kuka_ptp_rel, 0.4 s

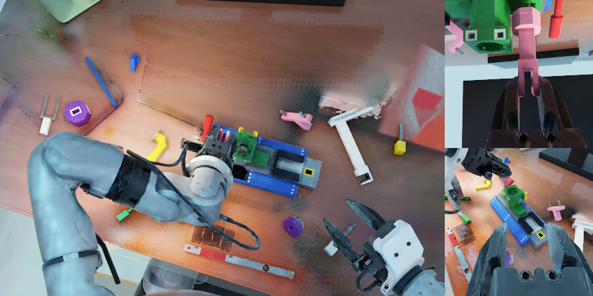R joints 7 -30 -29 -44 23 51 68, 222 -135 182, 54 77 -34, 82 -57 0, 39. L joints -87 47 -105 -33 60 22 -76, 308 57 116, 74 -1 -67, 1 100 0, 17. Camera 97 3 961, 22 6 -97, 26 -96 0

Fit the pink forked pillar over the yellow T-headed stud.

R: GRIP(40.3)
L: PTP_REL {A1 -2.05, A2 0.67, A3 -2.89, A4 -0.60, A5 -0.86, A6 1.76, A7 1.78}
L: GRIP(0.0)
